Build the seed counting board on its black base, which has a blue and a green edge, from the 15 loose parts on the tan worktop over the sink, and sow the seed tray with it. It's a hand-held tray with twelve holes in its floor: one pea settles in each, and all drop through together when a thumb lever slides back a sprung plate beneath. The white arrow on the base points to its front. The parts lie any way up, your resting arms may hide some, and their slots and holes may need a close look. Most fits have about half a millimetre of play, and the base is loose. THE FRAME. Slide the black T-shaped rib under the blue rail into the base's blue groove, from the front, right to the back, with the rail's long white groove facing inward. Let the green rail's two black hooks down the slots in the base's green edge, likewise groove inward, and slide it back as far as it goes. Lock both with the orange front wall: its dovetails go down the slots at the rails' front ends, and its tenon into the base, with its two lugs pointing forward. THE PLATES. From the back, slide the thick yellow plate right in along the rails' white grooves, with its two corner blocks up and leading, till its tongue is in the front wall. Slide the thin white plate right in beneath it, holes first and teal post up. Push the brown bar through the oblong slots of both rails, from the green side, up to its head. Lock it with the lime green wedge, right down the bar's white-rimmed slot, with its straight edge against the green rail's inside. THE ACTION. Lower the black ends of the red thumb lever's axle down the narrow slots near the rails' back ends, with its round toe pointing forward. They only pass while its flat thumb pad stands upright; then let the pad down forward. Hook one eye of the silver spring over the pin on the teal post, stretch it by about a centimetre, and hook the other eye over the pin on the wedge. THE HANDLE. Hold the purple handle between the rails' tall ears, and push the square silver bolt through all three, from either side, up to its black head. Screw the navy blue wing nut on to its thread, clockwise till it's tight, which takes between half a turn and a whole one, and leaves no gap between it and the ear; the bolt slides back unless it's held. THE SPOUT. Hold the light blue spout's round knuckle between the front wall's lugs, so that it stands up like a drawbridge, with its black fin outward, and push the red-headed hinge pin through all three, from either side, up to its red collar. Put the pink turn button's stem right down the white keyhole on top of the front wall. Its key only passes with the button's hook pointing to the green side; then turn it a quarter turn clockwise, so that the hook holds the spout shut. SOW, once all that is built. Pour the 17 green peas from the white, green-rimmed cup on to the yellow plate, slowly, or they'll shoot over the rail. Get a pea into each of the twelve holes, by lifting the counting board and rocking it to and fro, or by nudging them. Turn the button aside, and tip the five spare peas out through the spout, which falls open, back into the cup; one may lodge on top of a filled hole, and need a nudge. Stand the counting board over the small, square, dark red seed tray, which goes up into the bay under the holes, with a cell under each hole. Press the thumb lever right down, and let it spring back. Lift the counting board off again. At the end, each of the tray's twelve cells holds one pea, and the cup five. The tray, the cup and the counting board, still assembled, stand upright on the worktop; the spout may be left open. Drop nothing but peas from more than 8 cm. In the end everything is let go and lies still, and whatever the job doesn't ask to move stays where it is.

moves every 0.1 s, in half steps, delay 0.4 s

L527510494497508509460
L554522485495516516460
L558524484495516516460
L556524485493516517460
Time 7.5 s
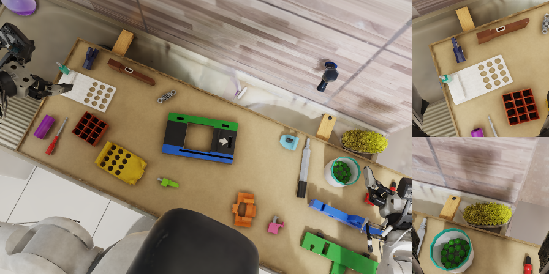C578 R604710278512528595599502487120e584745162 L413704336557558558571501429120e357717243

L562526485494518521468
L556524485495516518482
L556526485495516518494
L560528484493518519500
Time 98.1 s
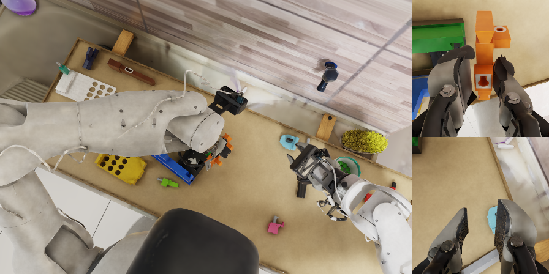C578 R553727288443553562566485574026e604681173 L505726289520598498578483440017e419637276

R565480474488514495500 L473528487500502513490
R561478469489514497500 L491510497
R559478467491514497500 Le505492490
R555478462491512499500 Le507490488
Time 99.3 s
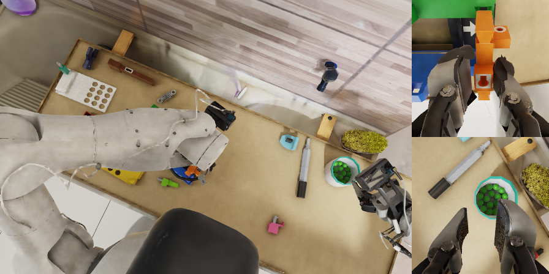C578 R587718270464574557582496558026e603690159 L494733284500600500579500438017e425633272

R511490488 Le507492488
R510492491
R506494492499502502500
R506496492
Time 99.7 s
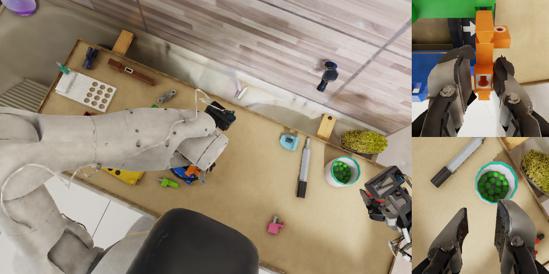C578 R590716265465575556583498556026e602693157 L494733284500600499579500438017e425633271

R508496493
R508494493
R505494494
R501496498
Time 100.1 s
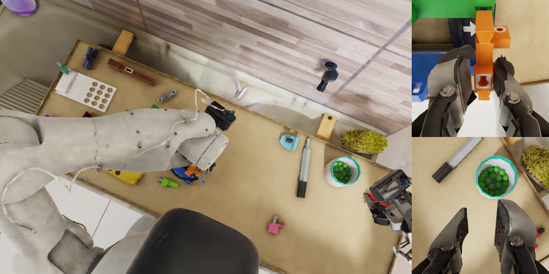C578 R592715263464575555583499555026e602695156 L494733284500600500579500438017e425632270

hold
hold
hold
L500504500499498498490
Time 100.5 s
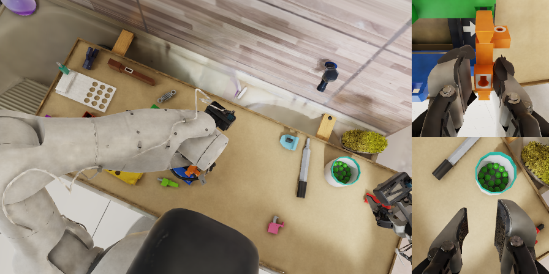C578 R593715262464575556584499555026e602696156 L494733284500600500579500438017e426632270

L500508500501494498490
L496506499
L496504499
hold
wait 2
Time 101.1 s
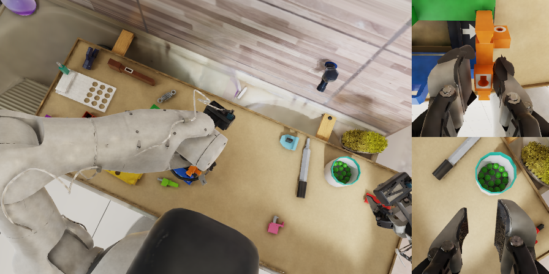C578 R593715262464575556584499555026e602696156 L494734284501600501580499440017e425632270

L499502498498500499490
L498502499
hold
hold
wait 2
